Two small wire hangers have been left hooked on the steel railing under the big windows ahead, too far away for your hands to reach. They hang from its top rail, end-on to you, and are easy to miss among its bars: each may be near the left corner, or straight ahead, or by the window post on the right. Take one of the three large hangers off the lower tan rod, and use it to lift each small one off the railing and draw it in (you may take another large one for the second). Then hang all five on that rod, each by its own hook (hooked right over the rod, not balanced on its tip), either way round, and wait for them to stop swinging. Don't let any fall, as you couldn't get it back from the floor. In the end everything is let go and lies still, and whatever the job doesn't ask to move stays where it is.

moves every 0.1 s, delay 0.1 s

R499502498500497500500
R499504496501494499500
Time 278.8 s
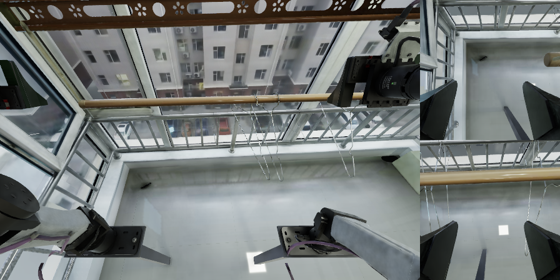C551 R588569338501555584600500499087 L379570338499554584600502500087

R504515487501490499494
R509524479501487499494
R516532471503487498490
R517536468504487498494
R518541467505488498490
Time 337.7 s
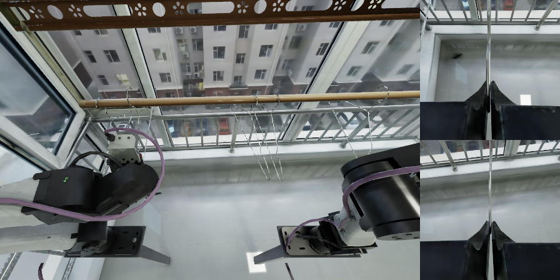C551 R621619307507542591600501492002 L448614315496543590600503504002

R513504516500503497498 L509515520499505497498
R513507515499503496498 L511517518499505496498
R514511512498503495498 L512519515500505495498
R515512510498503494498 L511520512500505495498
R515514506498503494498 L511520509500505495498
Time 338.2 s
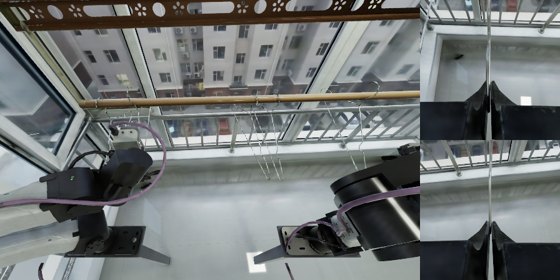C551 R620622314504540592600502494002 L446618321493544590600503506002

R514516504497503494498 L511520507499504495498
R513517502497503495498 L511521505499504496498
R512517501497503496498 L510521503499504497498
R511514499497503497498 L508519501499504497498
R510512499497503497498 L507515501498504497498
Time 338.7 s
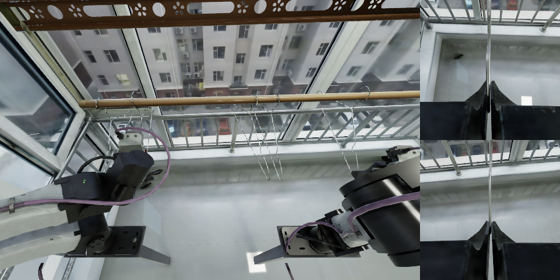C551 R619628316504540592600503495002 L445625323493544589600504506002

R510508498497503497498 L507511501499503497498
R510506498497503497498 L508509500499503497498
R511504498497503497498 L508509499499504497498
R511504498497503497498 L507509499499504497498
R510505498497503497498 L507508499499503497498
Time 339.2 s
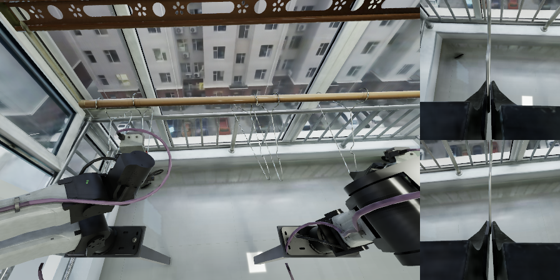C551 R619629316504540592600503495002 L445626324492545589600504507002

R510505498497503497498 L508509499499504497498
R509504498497502497498 L507506500499503497498
R506502498498501498498 L506504500499502497498
R504501499 L504501500
R503499500 L502500500
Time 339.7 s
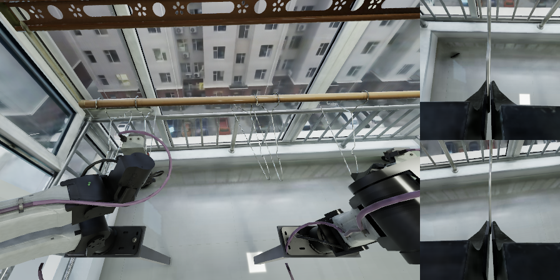C551 R621630316506542591600502492002 L447628323496546589600501504002

R502498500
R502498500
R502498500
R502498500
R502498500
R501498500
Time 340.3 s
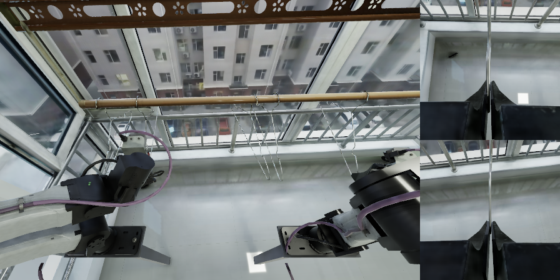C551 R621630316507542590600501492002 L447628323497546589600501503002

R501498500
hold
hold
hold
hold
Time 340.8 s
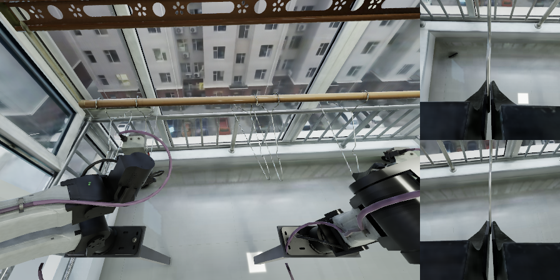C551 R622630316507542590600500493002 L447628323497546589600501503002

hold
hold
L499501500500500500523
L499501500500500501523
L499501500500500501518
hold
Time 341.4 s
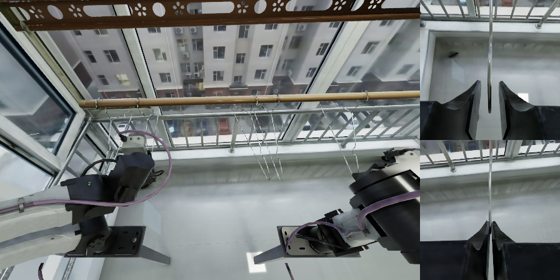C551 R622630316507542590600500493002 L447628323497546589600501504024

hold
hold
hold
R500500500500500500538 L500500500500500500515
R500500500500500500538 L500500500500500500515
R499500500500500500527 L497501497499499501509
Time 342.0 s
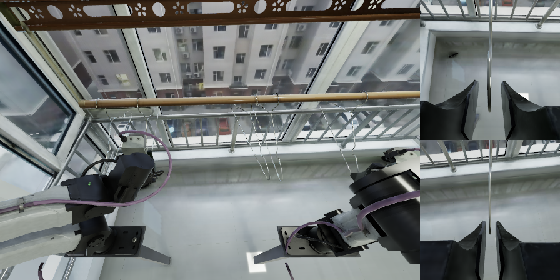C551 R621630316507542590600500493025 L447628323496546589600501504035

R497501499 L494502495499498502500
R492500495500498501500 L489499487498496503500
R487499491499497502500 L486497480498494503500
R486494486500496502500 L488489475499494501500
R486489482501496501500 L491480476501493499500
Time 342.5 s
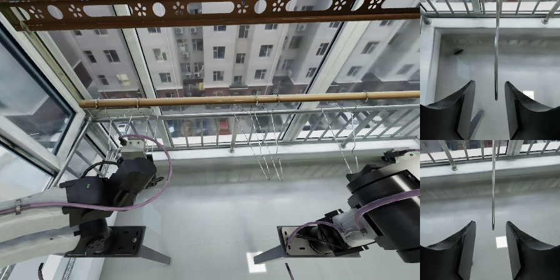C551 R621630314506543590600500493039 L445629319494548588600505504039

R487486480501496501500 L492475477503493497500
R484486481502496501500 L491476478503494497500
R483486482502495501500 L491478480502495498500
R482487482502496503500 L492479482502495499500
R485488484502497504500 L495483487502497501500
